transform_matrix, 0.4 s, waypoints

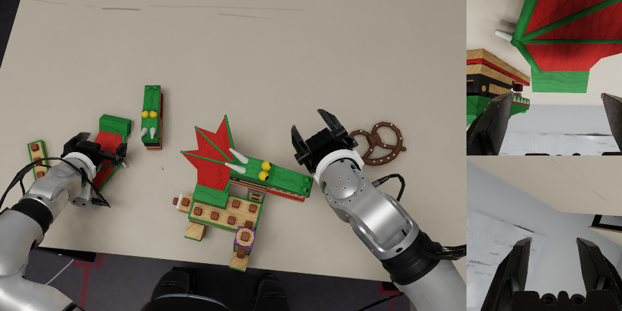R 363 -121 281, 78 29 -55, -53 77 -35, 40. L 378 257 55, 72 -12 -69, 16 99 -1, 77. Camera 99 -30 919, 30 3 -95, 9 -100 0
right matrix: -0.323 -0.532 0.783 0.363 -0.563 0.773 0.293 -0.121 -0.761 -0.346 -0.549 0.281; gripper: 0.040
left matrix: -0.679 0.163 0.716 0.378 0.105 0.987 -0.124 0.257 -0.727 -0.009 -0.687 0.055; gripper: 0.077

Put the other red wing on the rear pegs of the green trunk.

right matrix: -0.321 -0.531 0.784 0.363 -0.563 0.773 0.293 -0.121 -0.762 -0.347 -0.547 0.281
left matrix: -0.667 0.137 0.732 0.387 0.082 0.990 -0.111 0.261 -0.740 -0.014 -0.672 0.055
